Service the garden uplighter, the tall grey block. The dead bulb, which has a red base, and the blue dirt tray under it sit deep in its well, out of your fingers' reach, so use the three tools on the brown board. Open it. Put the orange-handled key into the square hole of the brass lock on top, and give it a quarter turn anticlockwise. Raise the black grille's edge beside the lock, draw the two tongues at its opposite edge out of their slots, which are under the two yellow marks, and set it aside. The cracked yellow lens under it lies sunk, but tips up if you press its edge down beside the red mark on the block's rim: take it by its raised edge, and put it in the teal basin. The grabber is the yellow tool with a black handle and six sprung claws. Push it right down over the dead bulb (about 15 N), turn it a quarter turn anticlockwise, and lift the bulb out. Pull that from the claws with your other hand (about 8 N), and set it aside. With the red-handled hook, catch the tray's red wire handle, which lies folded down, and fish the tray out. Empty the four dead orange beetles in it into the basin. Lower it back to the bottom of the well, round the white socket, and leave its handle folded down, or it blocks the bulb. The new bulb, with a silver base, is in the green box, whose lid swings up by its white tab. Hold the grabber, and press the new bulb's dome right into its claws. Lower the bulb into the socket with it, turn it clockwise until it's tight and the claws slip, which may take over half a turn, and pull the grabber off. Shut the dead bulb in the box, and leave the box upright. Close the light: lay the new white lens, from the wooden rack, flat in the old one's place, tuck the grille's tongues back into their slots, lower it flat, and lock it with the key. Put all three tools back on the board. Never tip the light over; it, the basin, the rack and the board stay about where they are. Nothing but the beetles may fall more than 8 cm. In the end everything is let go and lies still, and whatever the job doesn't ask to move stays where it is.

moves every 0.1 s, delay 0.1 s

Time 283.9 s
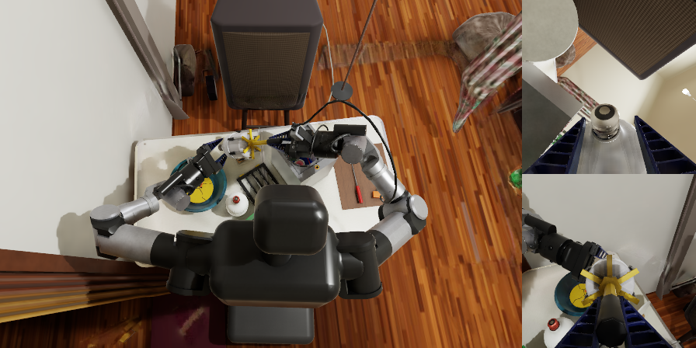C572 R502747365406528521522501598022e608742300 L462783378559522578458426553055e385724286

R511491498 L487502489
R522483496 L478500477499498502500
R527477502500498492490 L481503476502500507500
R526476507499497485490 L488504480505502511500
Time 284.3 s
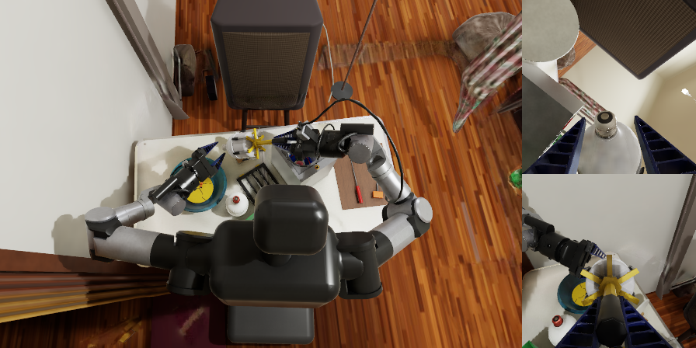C572 R509743363407532518520502598022e610736301 L456782372558522578461423550055e383720283

R524470513500498483490 L493506483507502514500
R523472513500498483490 L496509484508502515500
R514482509500499490490 L497507490504501508500
R514483509500500489490 L497508489504501509500
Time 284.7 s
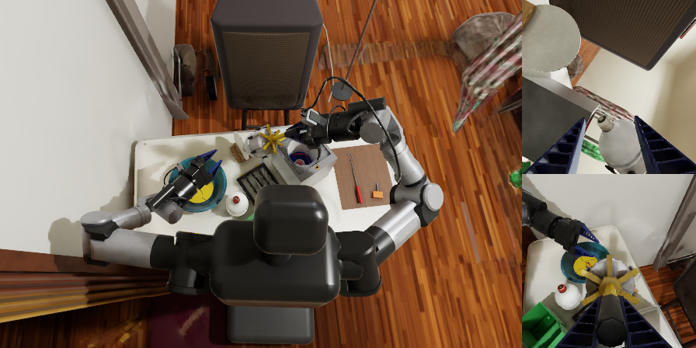C572 R518732367416551516517498599022e610720310 L455783366557523579477412542055e382718280

R520482508498499484490 L498510485508502514500
R521476512500499483490 L499512483508503515500
R520481511499499482490 L500513482508503515500
R516486509498498482490 L501513482508502515500
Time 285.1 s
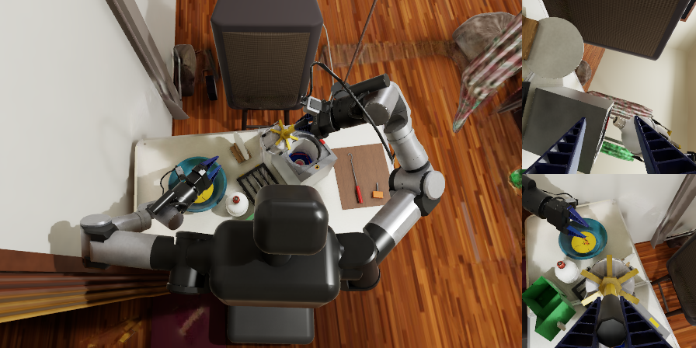C572 R527726370431572511514498599022e603707317 L456786360556523580499404528055e382719277

R515489509498498482490 L501513482508502514500
R514493508499499482490e476464508 L501512482508502514500
R513495508499499483490e476464505 L501514482508502515500
R514499508498499482490 L502514482507503515500
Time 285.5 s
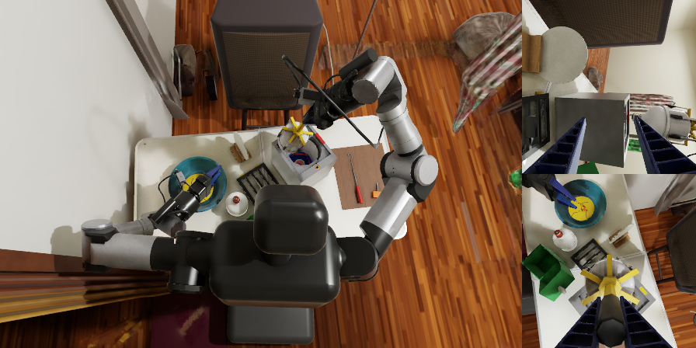C572 R532723372452587507510498599022e593694322 L457789353555522581521403512055e382721274

R512501508498499482490 L501513482507503515500
R506499504499499490490 L501512483508502515500
R503498502 L501513482508502515500
R502500500e503489495 L501513482507502515500
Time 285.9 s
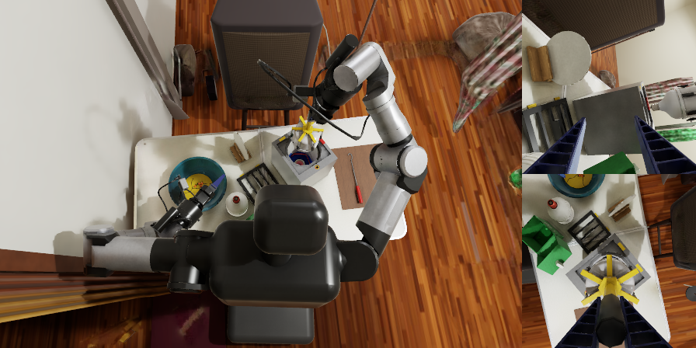C572 R535724374466594504509499600022e585687324 L458792347554522582541409498055e382724272

Re504487494 L501513482508503515500
R504499502 L501513482508503515500
R502499501 L500515481507502516500
R501498501 L501514481507502515500
